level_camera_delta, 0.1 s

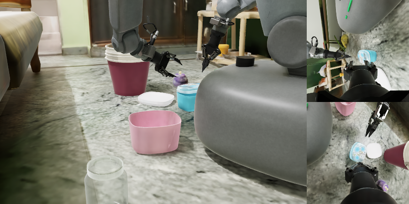R 232 275 1296, -31 95 2, -78 -27 57, 0. L 109 256 1203, 72 48 50, -40 87 -28, 55. Camera 448, 0 32 95, 100 0 0

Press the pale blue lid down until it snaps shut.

R469518479491503497500 L500500500500500500501
